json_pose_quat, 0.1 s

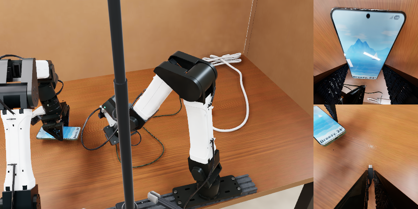R 317 -27 27, 60 25 -76, 38 -93 0, 10. L 381 144 36, -17 -17 -97, 96 -27 -12, 72. Camera -551 63 820, 76 -22 -61, -28 -96 0
{"right": {"position": [0.317, -0.027, 0.027], "rotation": [0.068, -0.920, -0.180, -0.342], "gripper": 0.010}, "left": {"position": [0.381, 0.144, 0.036], "rotation": [0.015, 0.787, 0.605, -0.121], "gripper": 0.072}}

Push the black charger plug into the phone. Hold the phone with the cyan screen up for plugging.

{"right": {"position": [0.331, -0.012, 0.053], "rotation": [0.123, -0.875, -0.293, -0.364], "gripper": 0.000}, "left": {"position": [0.384, 0.126, 0.064], "rotation": [0.044, 0.748, 0.654, -0.104], "gripper": 0.055}}
